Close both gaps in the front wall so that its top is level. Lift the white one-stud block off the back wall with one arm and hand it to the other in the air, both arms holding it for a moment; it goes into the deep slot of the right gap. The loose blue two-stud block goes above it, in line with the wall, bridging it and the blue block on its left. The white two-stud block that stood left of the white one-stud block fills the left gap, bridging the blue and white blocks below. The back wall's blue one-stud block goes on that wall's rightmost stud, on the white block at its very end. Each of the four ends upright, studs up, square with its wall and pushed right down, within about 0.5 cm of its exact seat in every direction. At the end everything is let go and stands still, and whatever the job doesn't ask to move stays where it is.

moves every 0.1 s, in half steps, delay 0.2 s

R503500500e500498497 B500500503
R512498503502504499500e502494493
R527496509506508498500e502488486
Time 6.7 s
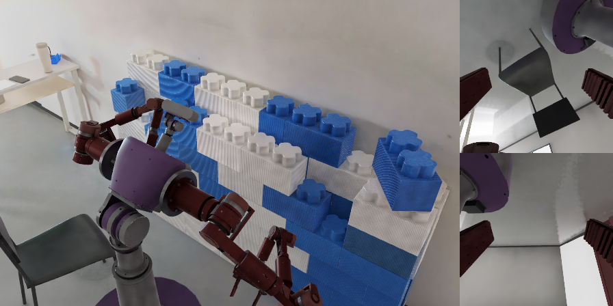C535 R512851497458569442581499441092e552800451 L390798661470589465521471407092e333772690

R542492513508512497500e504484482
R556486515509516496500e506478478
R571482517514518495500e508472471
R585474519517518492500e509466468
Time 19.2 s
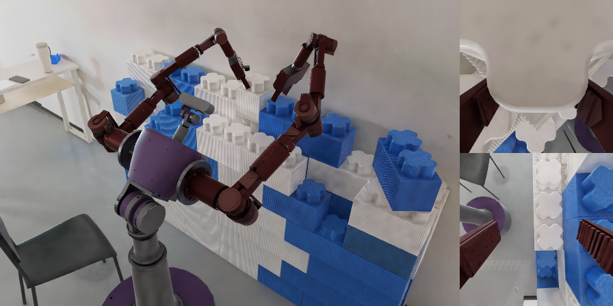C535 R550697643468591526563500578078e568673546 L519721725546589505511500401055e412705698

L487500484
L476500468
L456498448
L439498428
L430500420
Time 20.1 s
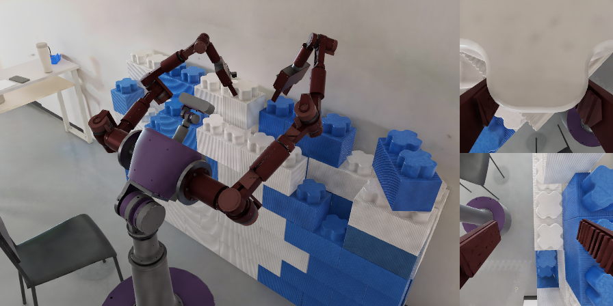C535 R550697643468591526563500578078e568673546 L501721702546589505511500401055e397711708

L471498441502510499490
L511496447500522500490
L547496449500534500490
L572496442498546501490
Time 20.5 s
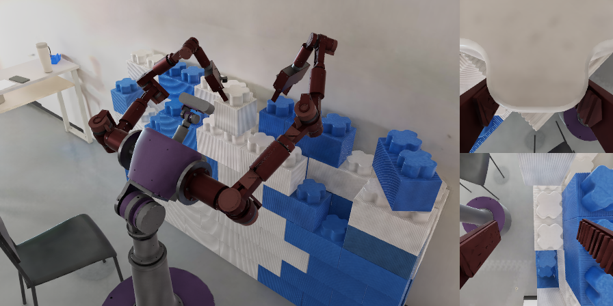C535 R550697643468591526563500578078e568673546 L493720687547588503505501400055e394712709

L589494436498554501490
L593494433500554500490
L587494435500552500490
L571496445498542501490
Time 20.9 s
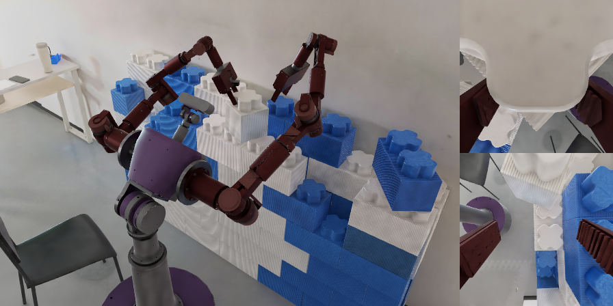C535 R550697643468591526563500578078e568673546 L509719675544589486468501405055e408710702

L559496455498534501490
L540496470500524500490
L526498479500516500490
L513500487500508500490
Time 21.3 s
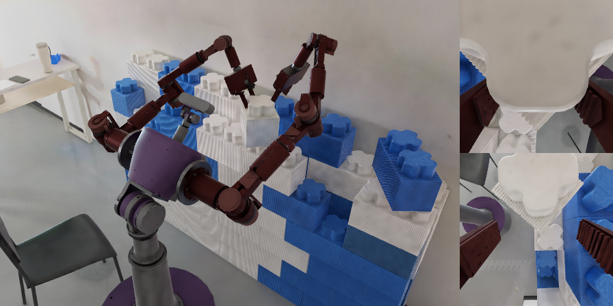C535 R550697643468591526563500578078e568673546 L523718665537589473441500419055e422706690

L503500497
hold
hold
R494516502
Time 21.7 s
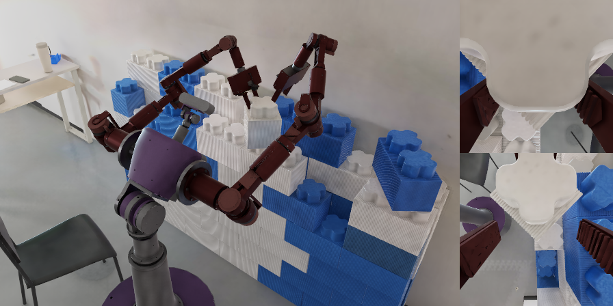C535 R550697643468591526563500577078e569674546 L526718663536589471437500422055e426705687

R491532505498502501500
R486550509
R486560511
R488550510
R491536508
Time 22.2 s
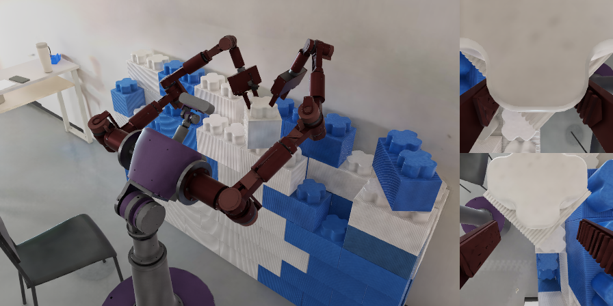C535 R548705644468591526564500577078e571676545 L526718663536589471437500422055e426705687

R489528506
R492526506
R492526506
R492526506
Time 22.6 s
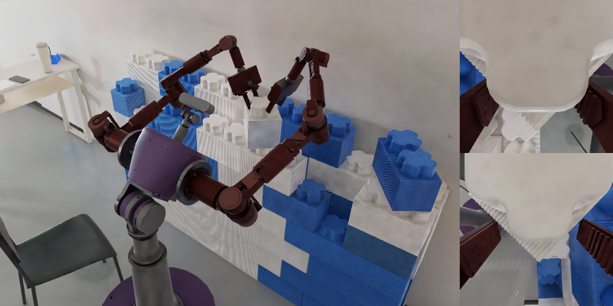C535 R545713646468591526563500577078e574679544 L526718663536589471437500422055e426705687

R494522505
R495520504
R497512503
hold
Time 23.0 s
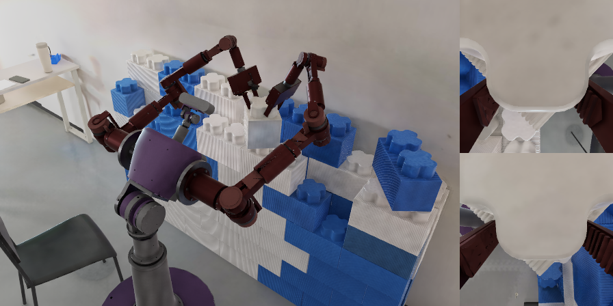C535 R544718647468591526563501577078e576681544 L526718663536589471437500422055e426705687

hold
hold
R500500500497500500460
R500500500497500500460
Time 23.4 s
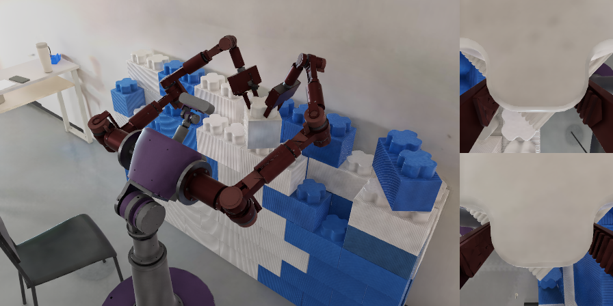C535 R543719648468591526563501577078e576681544 L526718663536589471437500422055e426705687

R500500500500500500460
R500500500500500500460
R500500500500500500460
hold
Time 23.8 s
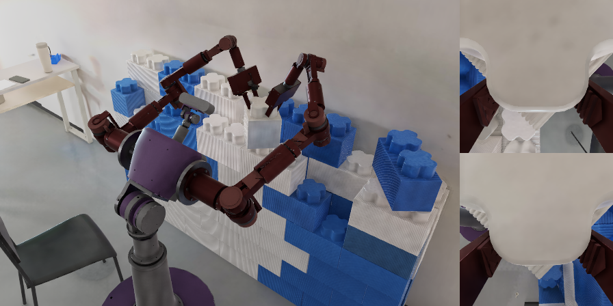C535 R544719648468591525564501577055e576681545 L526718663536589471437500422055e426705687

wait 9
L500500500500500500524
L500500500500500500524
L498500501500500500515
hold
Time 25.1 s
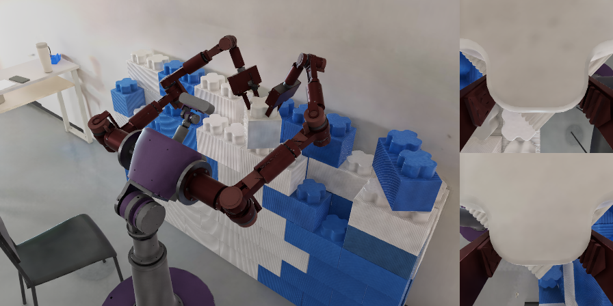C535 R544719648468591525564501577055e576681545 L526718663536589471437500422071e426704687

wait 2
L494484505
L488468510
L480448516
L474434521
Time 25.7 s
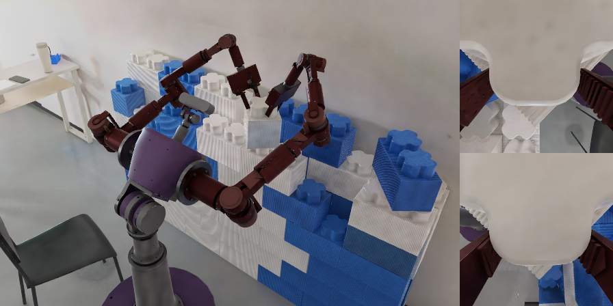C535 R544719648468591525564501577055e576681544 L525716663536589471437500422078e425703686

R502500490500510500490 L469438525500494500500
R502500480500520500490 L467448529500488500500
R507500464500534500490 L462476536500474500500
R509502451500546500490 L460500540500462500500
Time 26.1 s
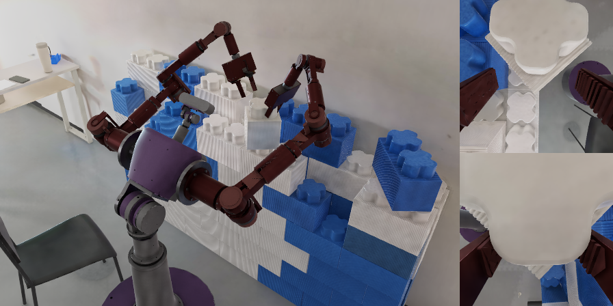C535 R544720646470592526568501573055e577681542 L519704668537589472439500420078e422696686

R513500443502554499490 L453514551500454500500
R514498437500558497490 L447518556500446503500
R514498435499558498490 L444518558500444503500e428510548
R512500436502558499490 L446518557500444500500e432506540
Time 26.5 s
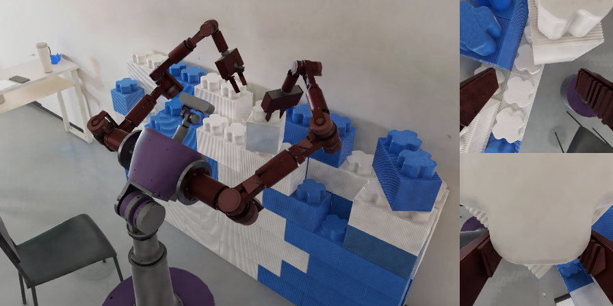C535 R545720636481592535590502543055e580676525 L509703677543589484468499405078e411697695

R510500436502558499490 L443518559500444500500
R511498437500558497490 L443518559501444502500
R514500437500558497490 L444518558501444502500
R512500436500558500490 L446518557500444503500
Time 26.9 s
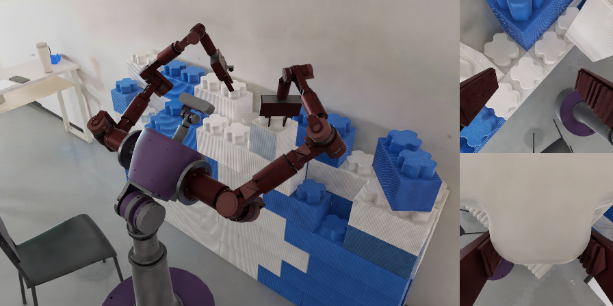C535 R547720622499592539600502498055e577669509 L498707690545589503511498401078e398699704

R511500437500558500490 L444518558500444503500
R511500437500558497490 L443518557501444502500
R517514435500560497490 L444518555500444500500
R523530433499560498490 L444518555498444501500
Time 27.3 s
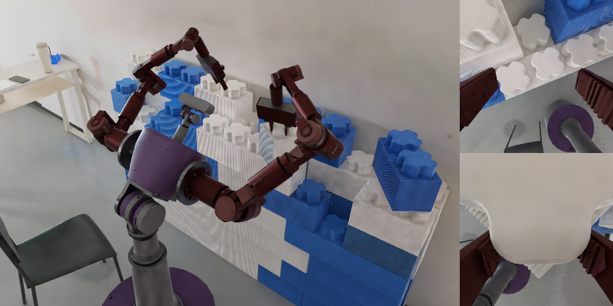C535 R550720609516592535588502453055e571663498 L486711702538590522553498415078e389699707

R534556434499556498490 L443518557500444503500
R542578435499556498490 L443518554500444503500
R548594438499550498490 L443518554500444503500
R549602443500544500490 L443520554500444503500
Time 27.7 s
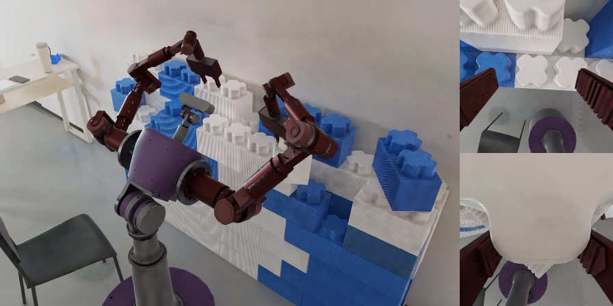C535 R556730594531592523558501419055e565659492 L473715714525590535584498446078e384699708

R548606445500542500490 L446518551501446502500
R549606450499538498490 L449516549501448502500
R549604455499528498490 L457514540498458501500
R547606459498522501490 L467512532498468501500
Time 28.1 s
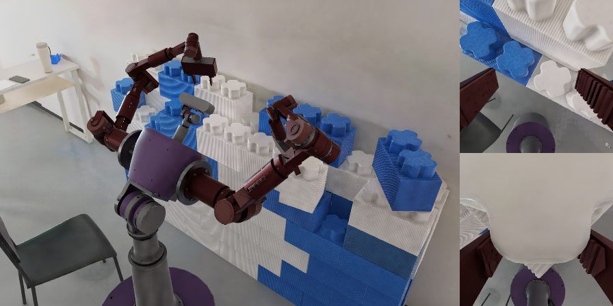C535 R567752582538592511527501404055e567661490 L461719725507590543599499486078e382699709

R545604463498514501490 L478508523500478500500
R544600469 L486506514500486500500e488482494
R543600473 L492504506498492501500e487478493
R541598474e525522515 L496500501
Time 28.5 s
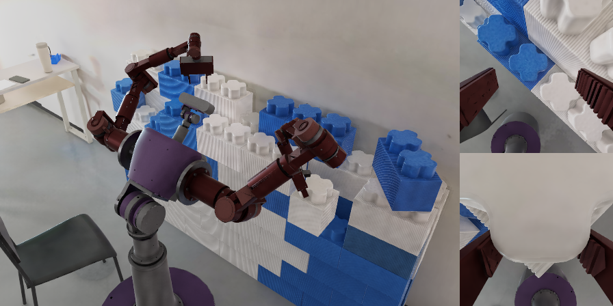C535 R577774574539592505513500401055e572665492 L455721731497590543600500508078e381698709

R537584483e522518524 L498500501
R534572491
R524550501
R517532505 Le491484495
